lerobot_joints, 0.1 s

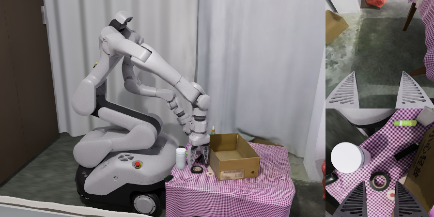R joints 49 -50 -140 -75 3 21 48, 505 -366 46, 0 0 -100, 74 67 0, 80. L joints 67 1 1 -102 1 55 0, 433 230 -143, 50 1 -86, -2 -100 -2, 119. Base. Camera 680 -1846 878, -22 91 -34, 97 23 0
{"right_j1.pos": 49.4, "right_j2.pos": -50.2, "right_j3.pos": -140.0, "right_j4.pos": -74.8, "right_j5.pos": 2.6, "right_j6.pos": 21.3, "right_j7.pos": 48.0, "right_grip.pos": 67, "left_j1.pos": 66.9, "left_j2.pos": 0.5, "left_j3.pos": 0.8, "left_j4.pos": -102.4, "left_j5.pos": 0.8, "left_j6.pos": 55.3, "left_j7.pos": 0.0, "left_grip.pos": 99, "forward.pos": 0.0, "left.pos": 0.0, "turn_left.pos": 0.0}

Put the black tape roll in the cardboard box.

{"right_j1.pos": 48.4, "right_j2.pos": -50.1, "right_j3.pos": -140.0, "right_j4.pos": -74.3, "right_j5.pos": 2.2, "right_j6.pos": 21.3, "right_j7.pos": 46.6, "right_grip.pos": 68, "left_j1.pos": 66.9, "left_j2.pos": 0.5, "left_j3.pos": 0.8, "left_j4.pos": -102.4, "left_j5.pos": 0.8, "left_j6.pos": 55.3, "left_j7.pos": 0.0, "left_grip.pos": 99, "forward.pos": -0.1, "left.pos": 0.0, "turn_left.pos": 0.0}
